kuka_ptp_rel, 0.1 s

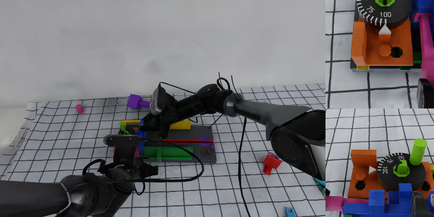R joints 30 139 -106 73 52 -105, 426 111 85, 3 86 -51, 100 -4 0, 22. L joints -43 95 -34 -86 -27 52, 309 134 58, 66 -4 -75, -6 -100 0, 12. Camera 24 39 577, 69 2 -72, -1 -100 -4

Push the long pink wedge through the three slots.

R: PTP_REL {A1 -0.57, A2 -0.97, A3 1.37, A4 0.11, A5 0.36, A6 -0.59}
R: GRIP(21.4)
L: GRIP(0.0)
